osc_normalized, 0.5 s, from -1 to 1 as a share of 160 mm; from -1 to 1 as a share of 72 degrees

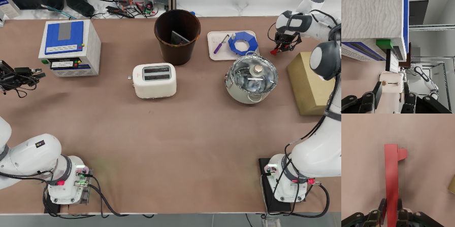R 693 -629 44, 0 1 -100, -91 -42 0, 20. L 463 673 177, 40 -91 -11, 5 -10 99, 35. Camera -94 17 1061, 35 0 -94, -1 -100 -1

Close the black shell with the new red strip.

[-0.085, 0.550, 0.486, -0.001, 0.002, 0.175, 0.99, -0.140, -0.728, 0.309, -0.002, -0.021, -0.200, 0.17]
